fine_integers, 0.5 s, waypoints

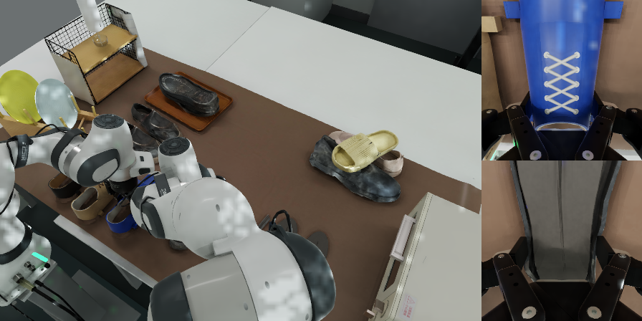R 322 -1 31, -1 1 -100, 8 -100 -1, 75. L 261 183 27, -15 -1 -99, 8 -100 0, 70. Camera -6 -375 965, 51 31 -80, 52 -85 1
32236,-122,3129,-31316,-1221,208,7489,26062,18295,2662,31233,1285,-2409,7046

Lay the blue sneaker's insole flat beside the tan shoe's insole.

32652,-206,2689,-31387,-1146,64,7530,26062,18295,2662,31236,1290,-2409,3061
